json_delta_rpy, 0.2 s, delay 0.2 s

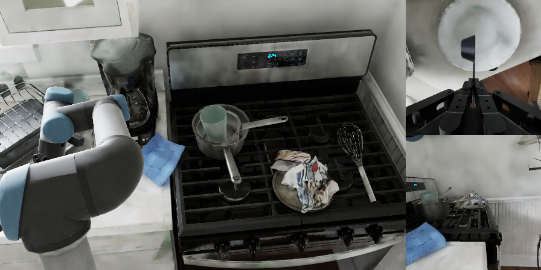R 377 489 106, -49 17 -85, -34 -94 1, 3. Camera -186 -107 1103, 64 13 -76, 20 -98 0

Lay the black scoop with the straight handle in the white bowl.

{"arm": {"position": {"x": 0.1, "y": -0.5, "z": -0.9}, "grip": 0.00}}
